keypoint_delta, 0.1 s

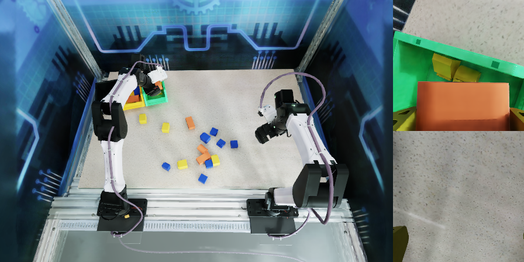R 288 793 435, 1 97 24, 88 -12 45, 88. L -237 832 741, 22 83 51, 48 37 -80, 60. Camera 943, -2 87 49, 100 3 0

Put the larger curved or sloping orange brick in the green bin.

R500500500496501498504500502 L493488508490492526506494501
